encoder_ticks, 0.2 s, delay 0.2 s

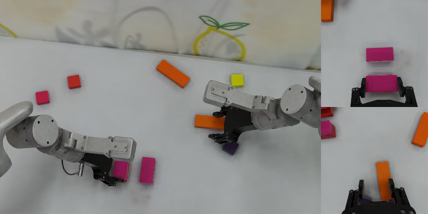R joints 86 35 -127 -73 62 5 36, 468 -93 60, 5 56 -83, 100 -10 0, 48. L joints -41 54 69 -96 -19 19 -51, 349 123 50, 0 -57 -82, -100 0 0, 59. Camera 157 5 1023, 33 4 -94, 12 -99 0
3026,2450,608,1219,2752,2103,2463,48,1587,2667,2830,956,1835,2264,1465,59

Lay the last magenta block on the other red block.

2995,2412,609,1349,2723,2001,2567,49,1587,2667,2830,956,1835,2263,1465,48
